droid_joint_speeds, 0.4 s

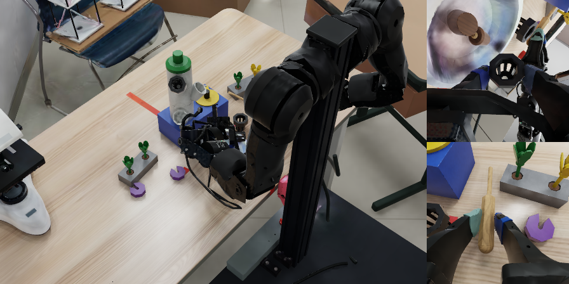R joints -11 23 -21 72 26 -7 15, 288 -175 42, 85 10 -51, 11 -99 0, 16. L joints -10 -8 15 72 -73 25 65, 235 -13 72, 7 -79 -61, 50 -50 70, 40. Camera -372 735 1126, 45 -50 -74, -74 -67 0

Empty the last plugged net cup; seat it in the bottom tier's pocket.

[0.10, -0.06, -0.03, -0.25, -0.01, 0.06, 0.13, 1.00, 0.00, 0.00, 0.00, 0.00, 0.00, 0.00, 0.00, 1.00]
